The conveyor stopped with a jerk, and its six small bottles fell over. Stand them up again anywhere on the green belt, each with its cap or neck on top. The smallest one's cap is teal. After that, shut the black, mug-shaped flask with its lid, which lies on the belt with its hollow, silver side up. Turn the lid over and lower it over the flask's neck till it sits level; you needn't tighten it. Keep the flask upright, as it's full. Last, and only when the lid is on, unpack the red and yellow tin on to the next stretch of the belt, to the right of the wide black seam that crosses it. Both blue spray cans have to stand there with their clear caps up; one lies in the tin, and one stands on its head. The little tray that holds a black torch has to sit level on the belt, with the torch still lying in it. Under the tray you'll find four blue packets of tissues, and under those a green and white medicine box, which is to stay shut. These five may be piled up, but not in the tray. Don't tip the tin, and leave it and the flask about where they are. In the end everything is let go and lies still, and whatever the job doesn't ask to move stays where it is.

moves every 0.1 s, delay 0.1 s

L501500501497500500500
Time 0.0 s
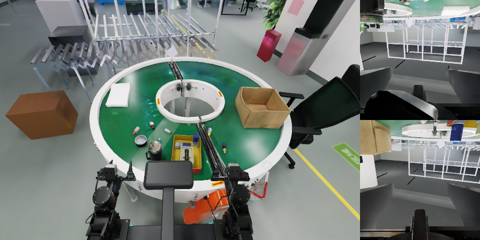C546 R568671345502508600400507501084 L439669344506504600400500506084

L502500502495501499500
L504501506488501498489
L507502509482502497489
L509503515476502495483
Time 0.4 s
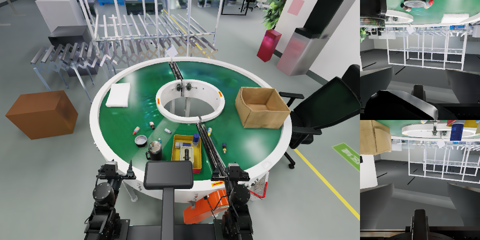C546 R568671345502508600400507501084 L440669345507514599400502506077

L511504518473502494489
L513506523472501494483
L514506526471501495487
L515508530471499495480
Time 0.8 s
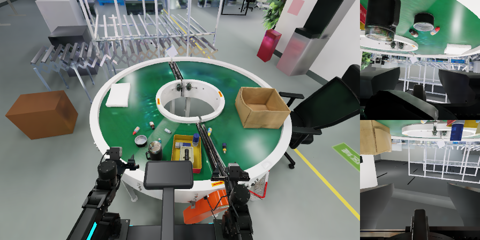C546 R568671345502508600400507501084 L445670352511546588401511507056

L515508532472498495486
L516510536473497496491
L517510538473496496500
L519511540474495497500
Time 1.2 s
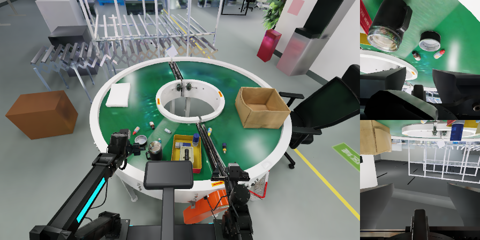C546 R568671345502508600400507501084 L450671366514573567402519499039

L519512541476495498500
L519515541478494499500
L519517540479494499500
L520520537482495501500
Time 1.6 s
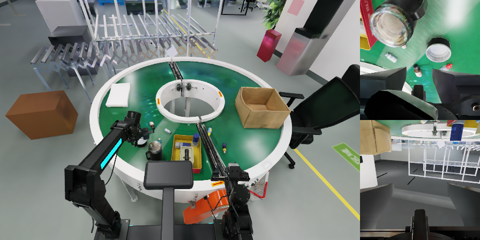C546 R568671345502508600400507501084 L458675384514589544403521488038

L520523535484496502500
L521529532486497504500
L521533530487498505500
L520538525489498506500
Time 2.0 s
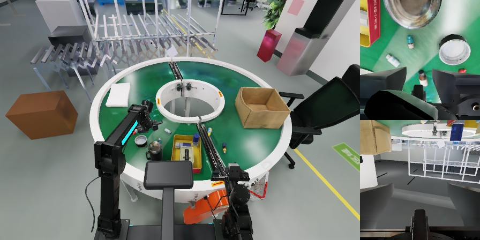C546 R568671345502508600400507501084 L467682399512595529403517482038

L520541520491497507500
L518544512493495508500
L516546505494493508500
L507537502496494506500
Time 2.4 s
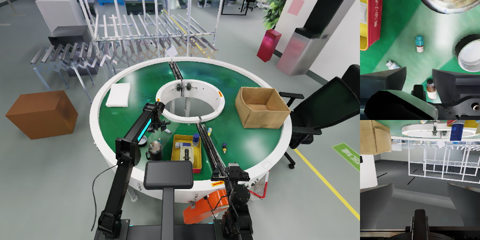C546 R568671345502508600400507501084 L476696407504598520403509478038

L499527501498496504500
L495514502500498502500
L496508503
L496503502
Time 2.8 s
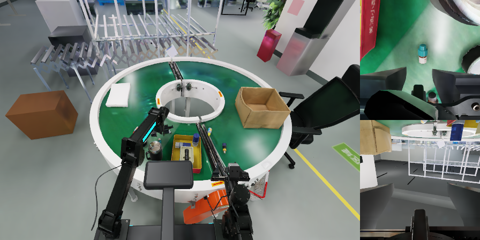C546 R568671345502508600400507501084 L477704407501598518403505475038

L496503501
L496504501
L496505501
L496505500
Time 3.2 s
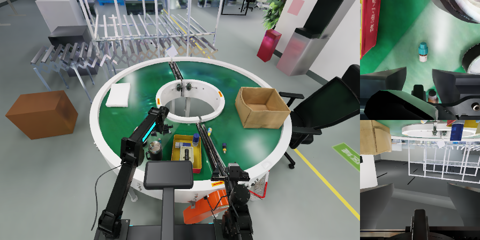C546 R568671345502508600400507501084 L477703408501598519404506474038

L497505499
L499503500
hold
hold
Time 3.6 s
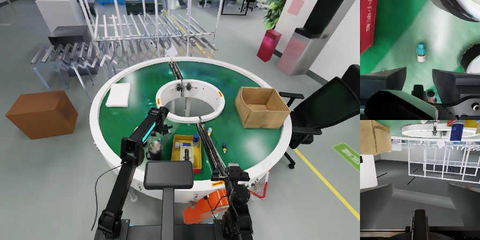C546 R568671345502508600400507501084 L476704408500598518404505474038

hold
hold
L499504499
L498508499499499501500
L498516501
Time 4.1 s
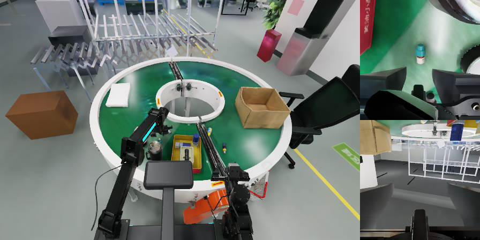C546 R568671345502508600400507501084 L476706407499599517404504474038

L498522502
L499527503
L500523505
L501516505
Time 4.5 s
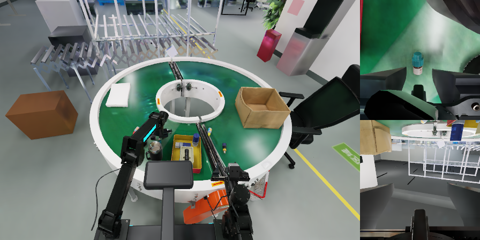C546 R568671345502508600400507501084 L475714407498599516404503473038

L501512503
L501506503500500499467
L500502502500500499467
L500501501500500500480
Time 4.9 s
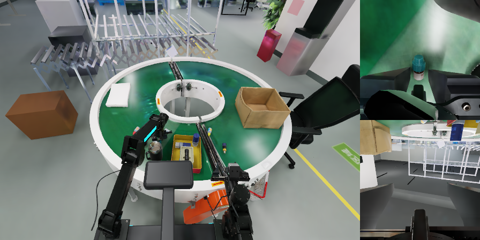C546 R568671345502508600400507501084 L475718408499599517404504473020

L499501499500500500491
L500501499500500500491
L500500500500500500491
L500494499
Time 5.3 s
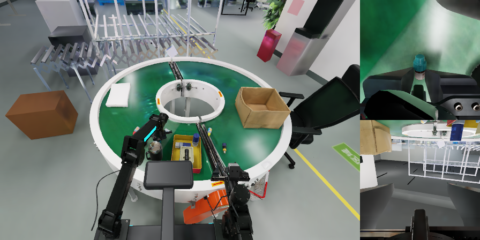C546 R568671345502508600400507501084 L475718409499598517404504473015

L500488499
L494477502
L489469504501499500490
L467465505500489499490
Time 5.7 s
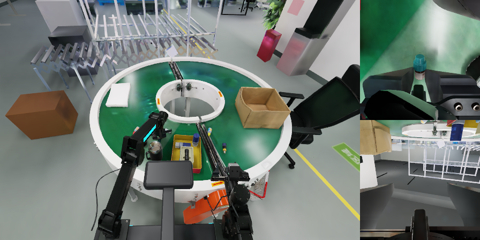C546 R568671345502508600400507501084 L474713409499599517404504472015

L450464505500480498490
L433471502499469498490
L426479499498463498490
L424492494498459499490
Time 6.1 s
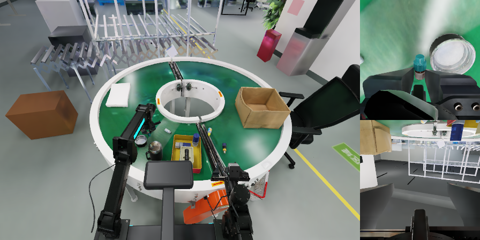C546 R568671345502508600400507501084 L454701411496599516416505447015

L424501492497458499490
L425509491498458500490
L426513491499458501490
L431521491500460502490
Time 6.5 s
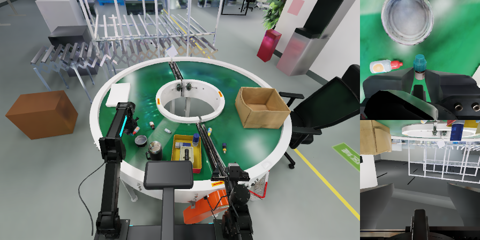C546 R568671345502508600400507501084 L425702409490599510454504411015

L436526491501463502490
L451528494502471502490
L464529497502479502490
L483523500501489502490
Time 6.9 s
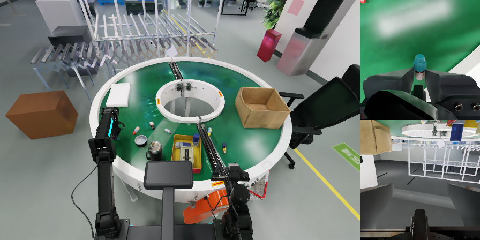C546 R568671345502508600400507501084 L401712405484599503496503400015

L496517502501496501490
L502508502
L502502502
L503501502501500499519
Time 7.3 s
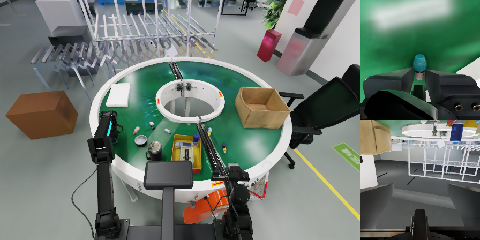C546 R568671345502508600400507501084 L398717404482598502502503400015

L504501502501500499519
L504500502501500499514
L503500501
L502499501
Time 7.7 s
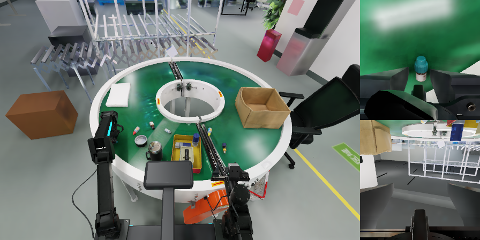C546 R568671345502508600400507501084 L398718405483598503502504400032

hold
hold
L501499500500500503500
L501498501500500506500
L501498500500500515500
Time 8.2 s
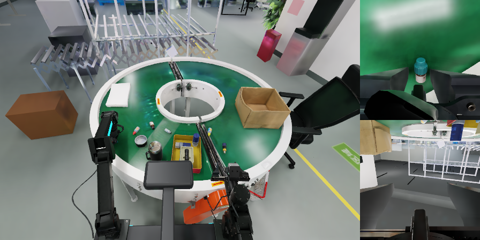C546 R568671345502508600400507501084 L399718405482598503502504400032

L501497500501500522500
L503496501501500528500
L501495502502499531500
L500496501502499533500
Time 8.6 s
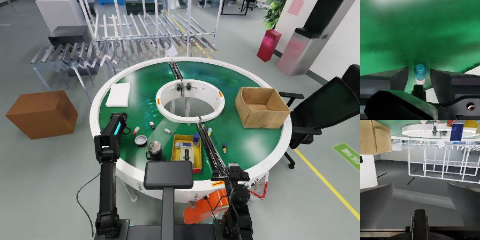C546 R568671345502508600400507501084 L401718405457590503500503400032

L499495501502498533500
L498497500501498529500
L498500498500499524500
L497498497500499517500
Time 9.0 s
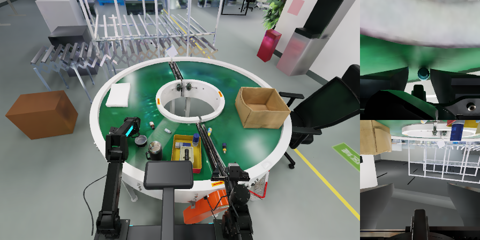C546 R568671345502508600400507501084 L402718406427568504499504400032

L497497498500499512500
L497499498499499507500
L498499498499500504500
L498500498
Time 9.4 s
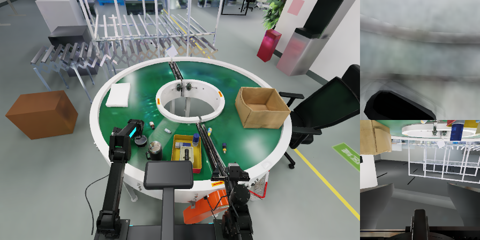C546 R568671345502508600400507501084 L402717406419559503499504400032

L498499499
L499498500
hold
hold
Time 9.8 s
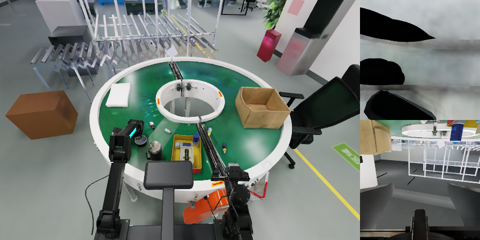C546 R568671345502508600400507501084 L401717406418558503499504400032

hold
hold
L500501499499500500475
L500501499499500500475
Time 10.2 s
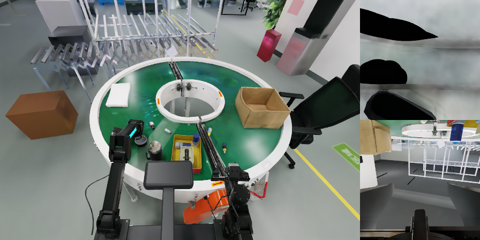C546 R568671345502508600400507501084 L401717405418557503499504400027

L500501500500500500485
L500501500500500500489
L500501500500500500489
L500501500500500500489
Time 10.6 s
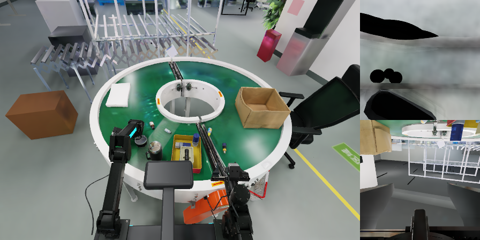C546 R568671345502508600400507501084 L401717405418557503499503400019

L500495500
L500489500
L503481498498501497490
L506474496497501494490
L518475488490505484490
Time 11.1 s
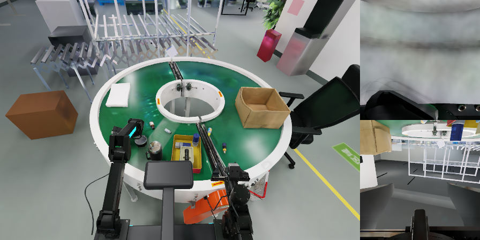C546 R568671345502508600400507501084 L402713405419559502498502400019

L528480479484508475490
L540487470479513465490
L547492465477516460490
L551496461478518456490
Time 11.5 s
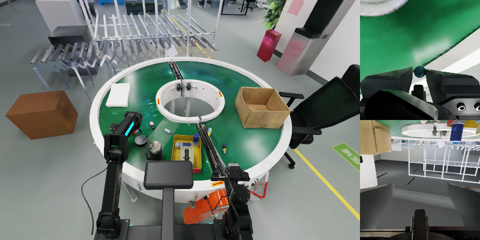C546 R568671345502508600400507501084 L413706397442582498486487402019

L552497460480518455490
L553497459483517454490
L555497460485517453490
L553499463487514455490
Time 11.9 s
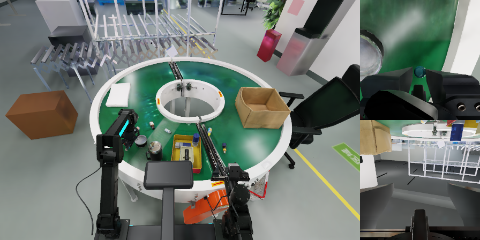C546 R568671345502508600400507501084 L434704383493598484456482412019

L549500466489512457490
L538504474493508466490
L529506481496505474490
L517508492499502485490
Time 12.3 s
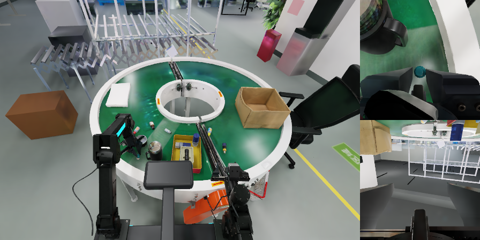C546 R568671345502508600400507501084 L450706371535588470440496420019

L509508499501500492490
L504505501501500496490
L502501501
L502498501
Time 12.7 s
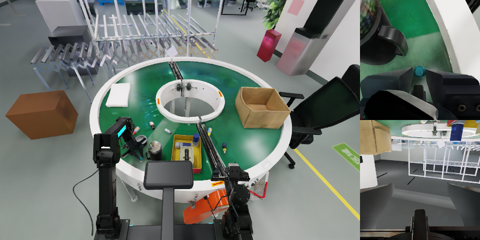C546 R568671345502508600400507501084 L452709369542585469439501421019

L502497501
L502497501
L502497500
L501498500
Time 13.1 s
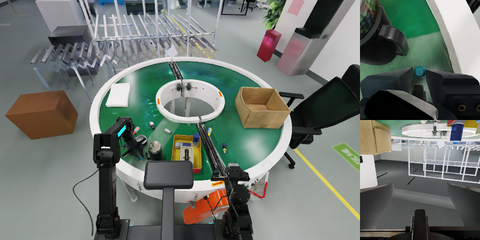C546 R568671345502508600400507501084 L453709370543585469439502421019

L501498500
hold
hold
hold
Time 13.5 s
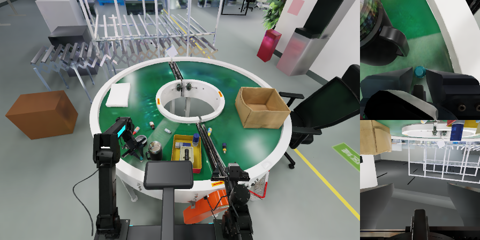C546 R568671345502508600400507501084 L453709369544584469439502421019

hold
L500502500
L500505500
L500510500500500498490
L500513501
L500512501
L499512501
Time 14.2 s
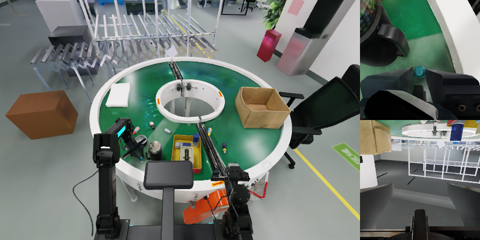C546 R568671345502508600400507501084 L453710369546583469440504420019

L499511501
L498511500
L498511500499501502523
L498511500499501502523
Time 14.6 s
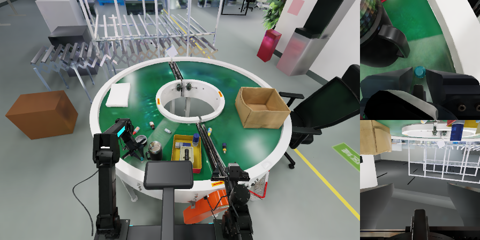C546 R568671345502508600400507501084 L454710369548582469441504420021

L498509500500501502516
L499503500
hold
hold
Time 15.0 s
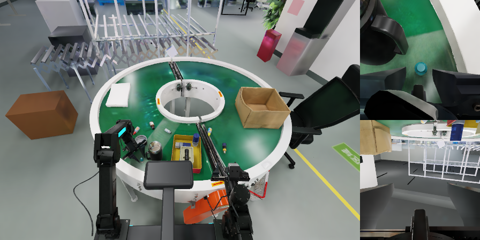C546 R568671345502508600400507501084 L453713369546583469440503420039

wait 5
L498495502
L495489504
L491481510500497501500
L486476514500494503500
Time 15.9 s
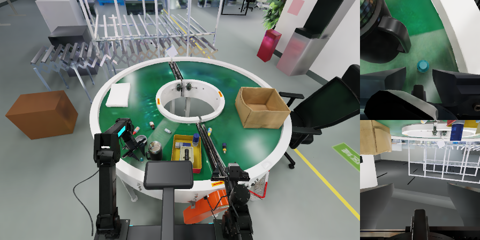C546 R568671345502508600400507501084 L452710371546584470440504420039

L483475530502479508508
L482476542502466512508
L482482551502455513505
L482489552501450512500
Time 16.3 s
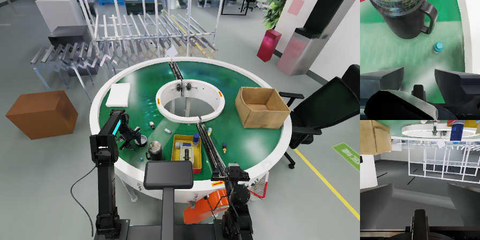C546 R568671345502508600400507501084 L446700385542590487464504407047

L483497553501447509500
L483500554502445506500
L483503553502444502500
L483505553503444499500
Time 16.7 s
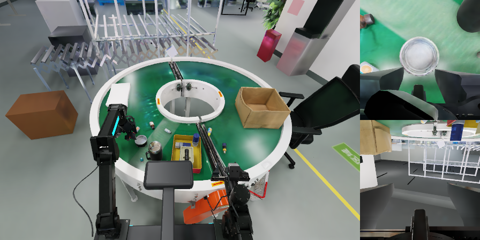C546 R568671345502508600400507501084 L439698406532594515526506404047

L484509551503447495500
L485512550504449493500
L487517542504457492500
L490520535504465493500
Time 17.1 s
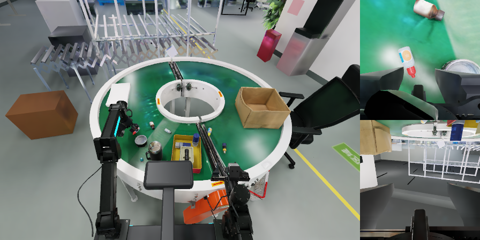C546 R568671345502508600400507501084 L432701424520591535578507438047

L494519522503479495500
L498517512501490497500
L500511505500497499500
L500507503
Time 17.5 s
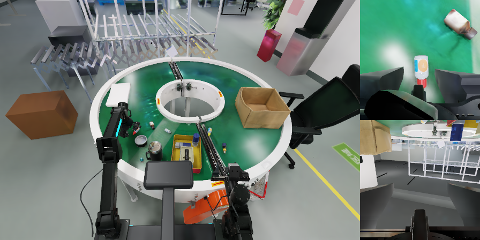C546 R568671345502508600400507501084 L429706431515589542591504459047

L500504502
L500503501
L500504499
L500505499
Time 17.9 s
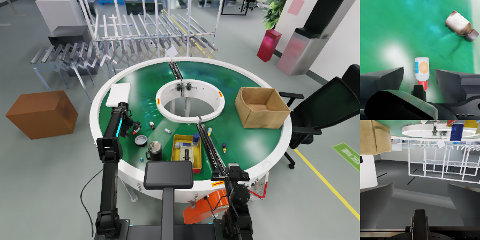C546 R568671345502508600400507501084 L429706432514589543591505459047

L500504500
hold
hold
hold
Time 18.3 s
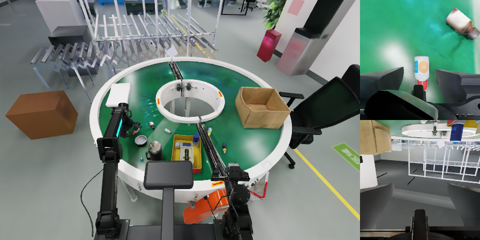C546 R568671345502508600400507501084 L429708432514590542591504460047

hold
L501504501
L502509502
L503517503
L504523504
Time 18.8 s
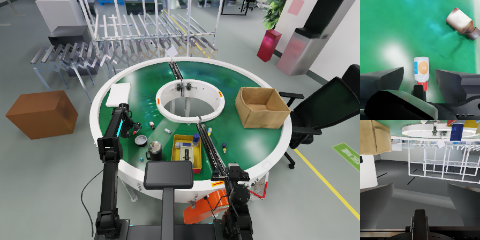C546 R568671345502508600400507501084 L429709432514589542591504460047

L503521504
L502515503
L501506502500500500464
L500502501500500500464
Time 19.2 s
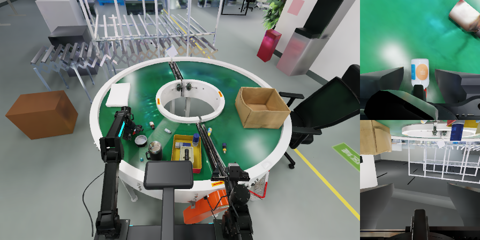C546 R568671345502508600400507501084 L430716433514590542591504460041

L500501500500500500476
L500501499500500500492
L500501499500500500492
L500501499499500500492
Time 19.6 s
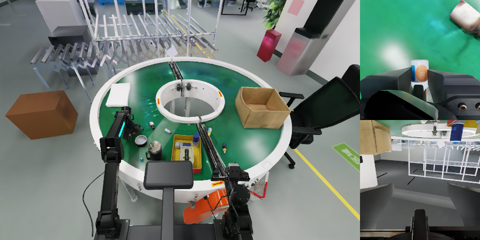C546 R568671345502508600400507501084 L430716434514589543591505460020

L500495499
L500489499
L500481501502504501490
L500478502504508503490
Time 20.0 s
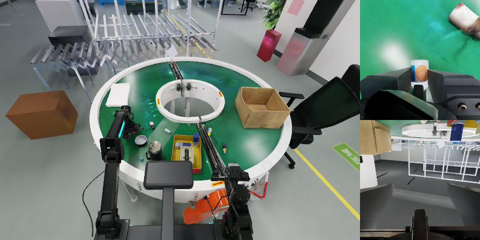C546 R568671345502508600400507501084 L430714434514590542591505459020

L501480507509519507490
L502480512514528511490
L502481518519536516490
L502484521522541520490
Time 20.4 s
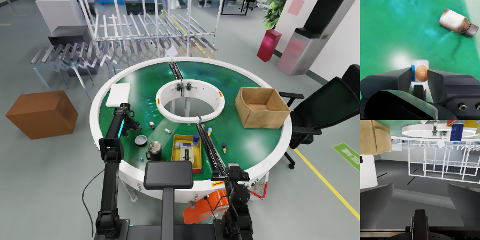C546 R568671345502508600400507501084 L431708436516587547578518440020

L502487522524543523490
L501488522525543525490
L501487523526542527490
L501487523527541528490
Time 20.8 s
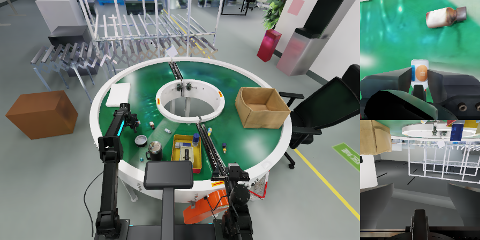C546 R568671345502508600400507501084 L434706442522579558531551420020

L501487522528539530490
L501487521529538531490
L500486522530536533490
L500486521530534534490
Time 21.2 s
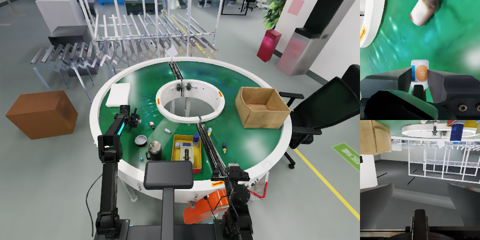C546 R568671345502508600400507501084 L435706447526569568472572437020

L500486520530532536490
L501486519531531537490
L501486518532529539490
L502487517532527540490
